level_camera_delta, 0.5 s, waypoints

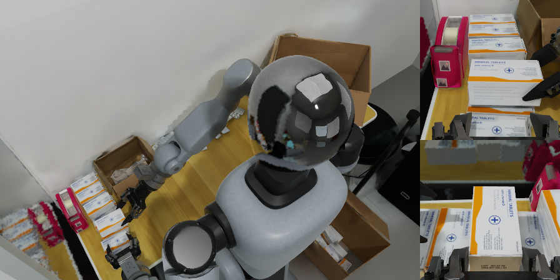R -316 1139 487, -63 66 -41, -54 0 84, 52. L -305 1122 403, -47 53 70, 83 0 56, 63. Camera 1216, 0 81 59, 100 0 0

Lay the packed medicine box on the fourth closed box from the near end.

R494506502500499500495 L500500500500500500491
